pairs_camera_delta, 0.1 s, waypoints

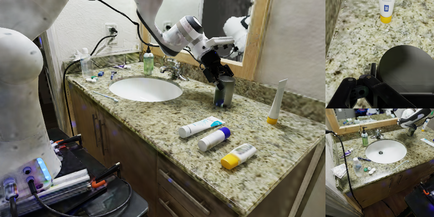R 263 -85 860, 44 86 -25, -77 23 -59, 76. Camera 373, 2 -90 -43

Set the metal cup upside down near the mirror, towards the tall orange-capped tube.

position x=+8 y=-2 z=+6 rotation rx=-1.2 ry=+1.5 rz=-3.2 grip=-40
